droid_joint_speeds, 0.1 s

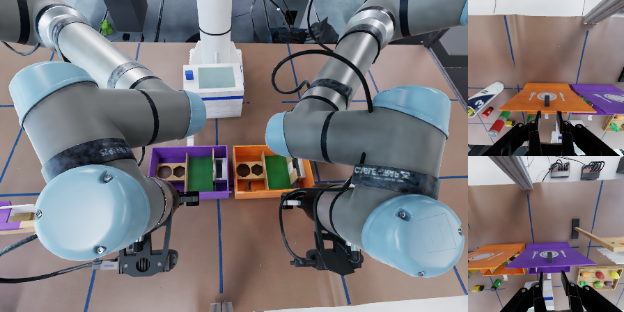R joints 60 -10 43 -115 136 28, 721 -113 316, -29 0 -96, -2 -100 0, 40. L joints -63 -168 -38 -62 -140 -16, 727 182 296, -37 1 -93, -2 -100 0, 40. Camera 850 -8 793, -43 7 -90, 7 100 5

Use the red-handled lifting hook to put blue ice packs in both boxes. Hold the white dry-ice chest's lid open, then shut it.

[0.00, 0.00, 0.00, 0.01, 0.00, 0.00, 0.54, -0.01, -0.01, -0.01, 0.02, 0.00, 0.01, 0.54]
